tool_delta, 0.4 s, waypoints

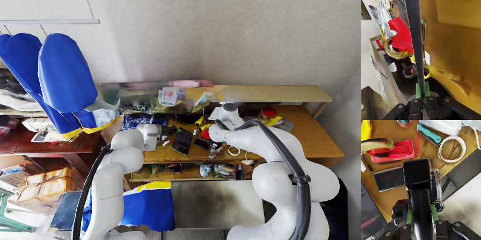R 252 871 672, 2 98 18, 82 8 -56, 32. L -22 991 846, 87 39 30, -44 89 12, 8. Camera 1087, -1 72 70, 100 1 0

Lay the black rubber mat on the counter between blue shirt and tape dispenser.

R499476504500500497468 L490517497501500500492
